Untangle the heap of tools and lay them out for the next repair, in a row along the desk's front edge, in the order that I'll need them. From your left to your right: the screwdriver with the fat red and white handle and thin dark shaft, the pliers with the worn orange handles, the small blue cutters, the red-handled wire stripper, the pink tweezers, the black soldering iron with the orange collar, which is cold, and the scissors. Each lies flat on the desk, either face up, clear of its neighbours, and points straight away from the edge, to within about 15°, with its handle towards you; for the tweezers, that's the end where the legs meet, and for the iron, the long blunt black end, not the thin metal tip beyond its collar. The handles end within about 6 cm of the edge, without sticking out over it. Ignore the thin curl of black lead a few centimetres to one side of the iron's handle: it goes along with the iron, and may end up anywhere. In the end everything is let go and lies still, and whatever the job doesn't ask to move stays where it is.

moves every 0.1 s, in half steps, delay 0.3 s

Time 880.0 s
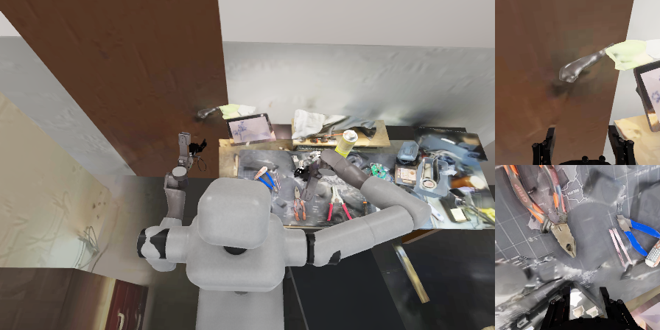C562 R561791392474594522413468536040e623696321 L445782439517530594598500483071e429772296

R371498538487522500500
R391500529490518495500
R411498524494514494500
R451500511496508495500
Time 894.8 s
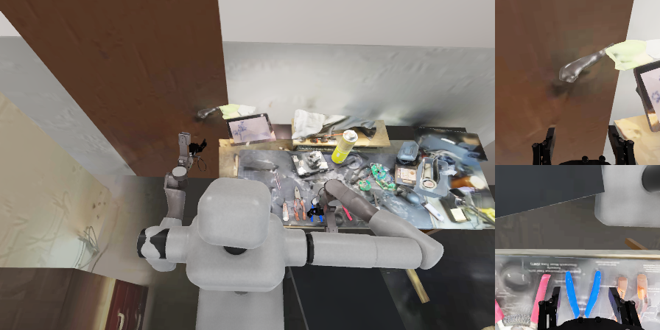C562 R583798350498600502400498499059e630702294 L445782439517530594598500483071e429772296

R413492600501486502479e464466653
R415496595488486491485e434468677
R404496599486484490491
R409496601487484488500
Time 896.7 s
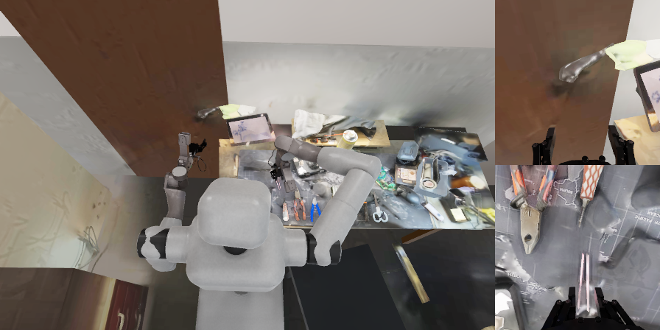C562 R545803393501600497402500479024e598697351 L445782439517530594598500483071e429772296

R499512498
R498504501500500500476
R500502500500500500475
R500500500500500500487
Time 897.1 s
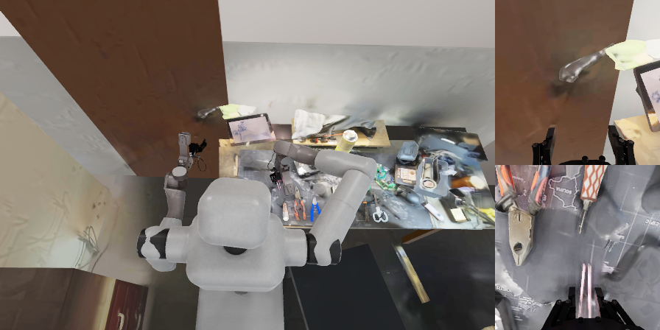C562 R545808392501600497402500480024e597700352 L445782439517530594598500483071e429772296

R500500500500500500487
R500500500500500500487
R500486500
R500472500
R499448503
R499432504
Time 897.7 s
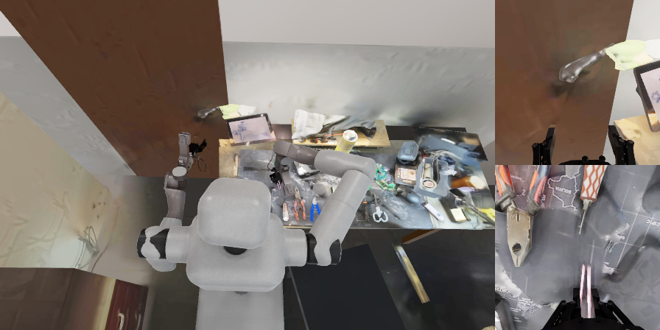C562 R544808392501600496402500480014e597699352 L445782439517530594598500483071e429772296

R500454506
R500482506
hold
hold
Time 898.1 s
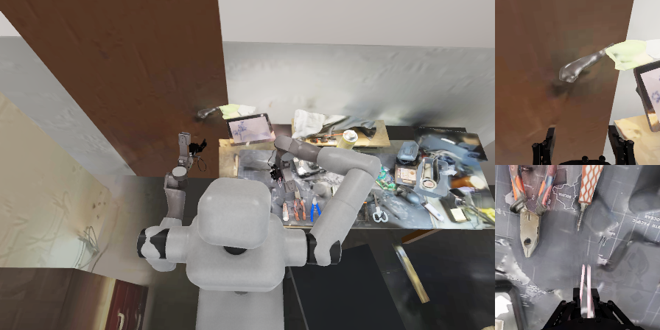C562 R544798392501600497402500480014e599695350 L445782439517530594598500483071e429772296

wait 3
R531496487504502505490
R563492473506504511490
R599490458509508514490
R619488446513510512490
R628488441516512514490
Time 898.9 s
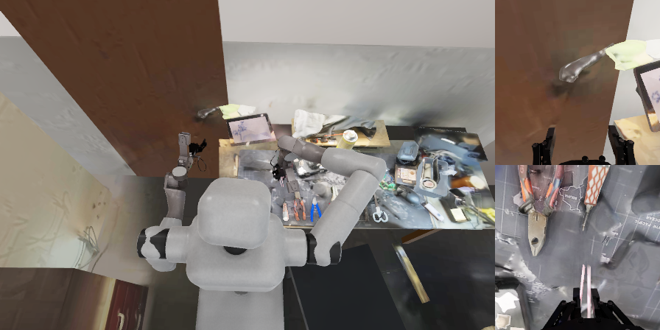C562 R550797390497600499402497480014e606695342 L445782439517530594598500483071e429772296

R624486442517510513490
R628490441511512507490
R626490442504514501490
R627492445503512497490
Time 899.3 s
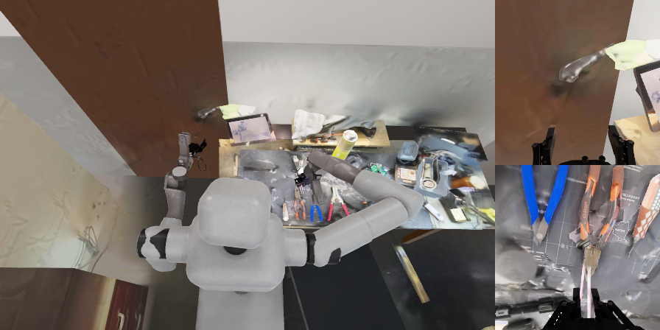C562 R572795381490599509402492484014e623697319 L445782439517530594598500483071e429772296

R626494448505512496490
R628498447503514497490
R629498445503514497490
R629510445492512495490
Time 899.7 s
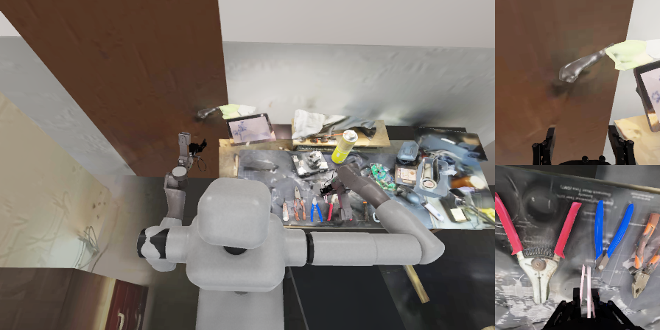C562 R599793369492599514401493489014e630702291 L445782439517530594598500483071e429772296

R627526439479512495490
R590554455473508495490
R553574470470504498490
R517564488481500500490
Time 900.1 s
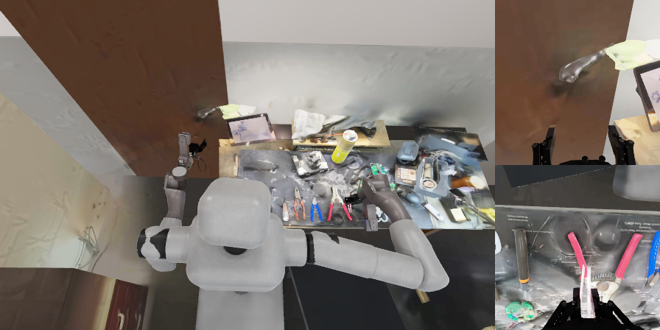C562 R628795357496599510400496498014e629704279 L445782439517530594598500483071e429772296

R507546495493500498490
R499524496498500501514
R499508498500500500513
R500502500500500500510
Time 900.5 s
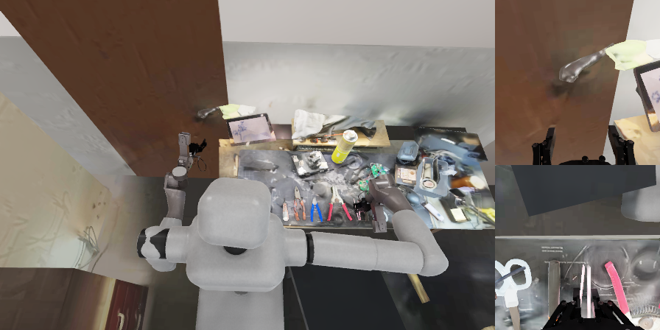C562 R634805353497600498400497501014e630702287 L445782439517530594598500483071e429772296

hold
hold
hold
hold
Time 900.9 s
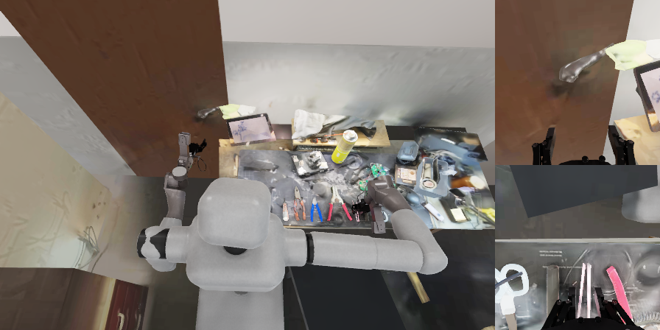C562 R634807353497600497400497501025e630702287 L445782439517530594598500483071e429772296

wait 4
R500480500
R500458500
R501434515508500499519
R502426516513500500519
R503432526516500498538
R505436543523500498528
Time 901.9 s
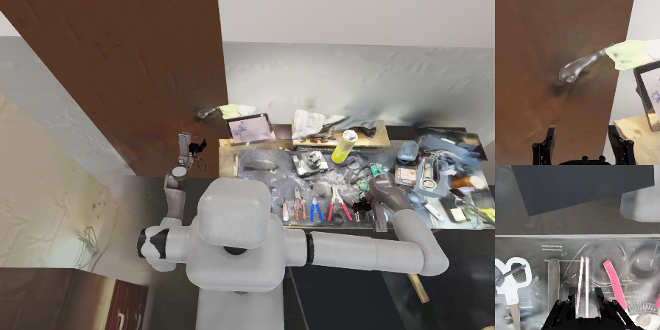C562 R634799355497600500400497500032e630701285 L445782439517530594598500483071e429772296

R503452550521500499516
R504462547518500498500
R502480529510500498500
R499490509e500490500
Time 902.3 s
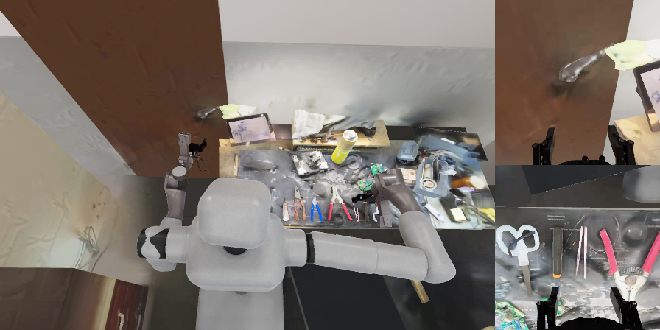C562 R635787363498599513400498500069e629697281 L445782439517530594598500483071e429772296

R499496503e500490500
hold
hold
hold
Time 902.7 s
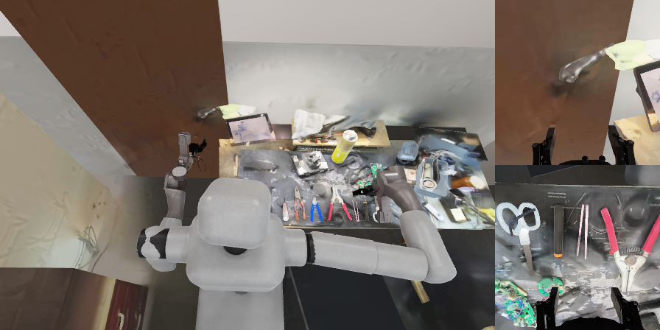C562 R635785366498598518400498500069e629696281 L445782439517530594598500483071e429772296

hold
hold
hold
hold
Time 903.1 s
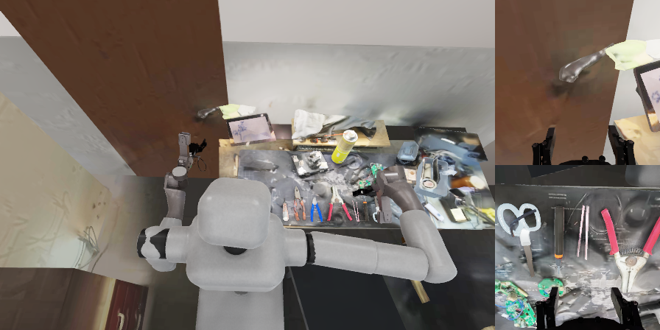C562 R635785366498598517400498500069e629696281 L445782439517530594598500483071e429772296

hold
hold
hold
hold
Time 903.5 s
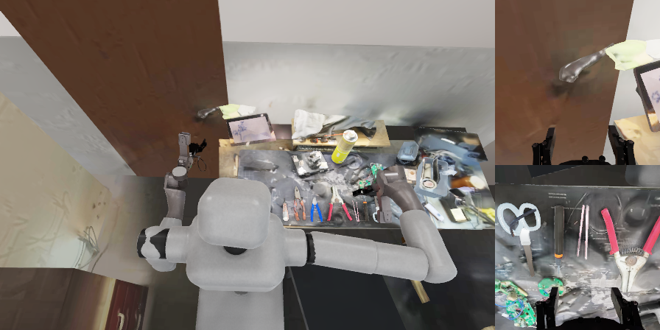C562 R635785366498598518400498500069e629696281 L445782439517530594598500483071e429772296

hold
hold
hold
hold
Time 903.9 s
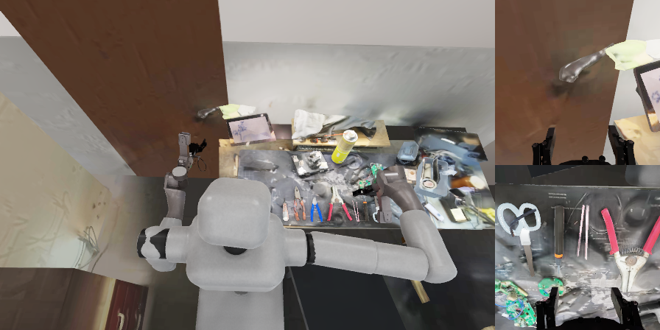C562 R635785366498598518400498500069e629696281 L445782439517530594598500483071e429772296

hold
hold
hold
hold
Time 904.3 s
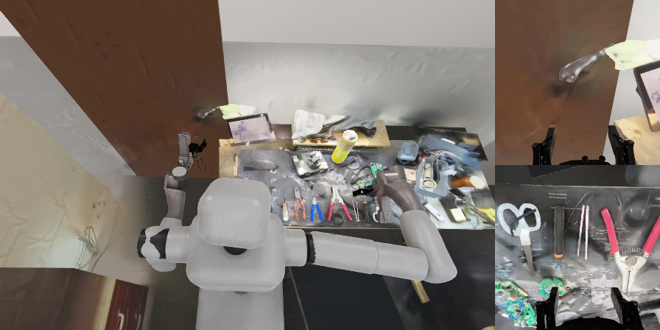C562 R635785366498598518400498500069e629696281 L445782439517530594598500483071e429772296

done
